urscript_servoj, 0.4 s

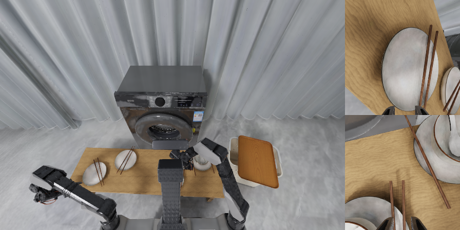R joints 51 117 -66 19 -26 61, 259 -83 424, 16 -4 -99, -26 -97 0, 14. L joints 75 153 -100 62 -57 47, 163 646 393, 49 -43 -76, 57 -50 65, 17. Camera -90 -29 1393, 66 2 -75, 0 -100 -3
servoj([0.8985, 2.0349, -1.1518, 0.3252, -0.4592, 1.0667]) # right
rq_move(215) # right
servoj([1.3110, 2.6632, -1.7369, 1.0885, -0.9866, 0.8199]) # left
rq_move(207) # left

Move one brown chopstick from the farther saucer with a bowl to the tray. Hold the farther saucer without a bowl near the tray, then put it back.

servoj([1.3488, 2.7758, -1.8837, 1.1717, -1.0344, 0.8151]) # left
rq_move(208) # left
